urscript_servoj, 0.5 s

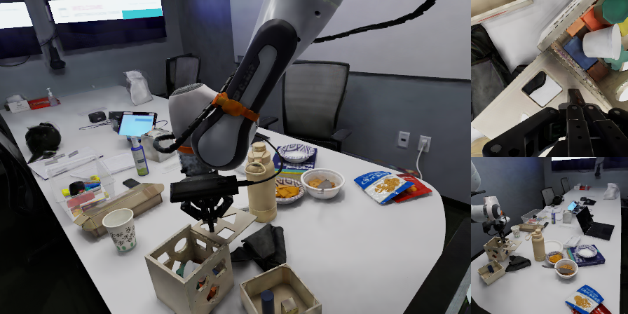R joints 7 29 16 -119 -17 147 70, 536 231 155, 0 -1 -100, 59 81 -1, 1. Camera 37 523 613, 71 -56 -43, -65 -75 -10
servoj([0.1185, 0.5124, 0.2801, -2.0782, -0.2934, 2.5637, 1.2223])
rq_move(253)

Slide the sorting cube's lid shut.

servoj([0.1256, 0.5665, 0.2708, -2.0441, -0.3062, 2.5810, 1.2153])
rq_move(255)
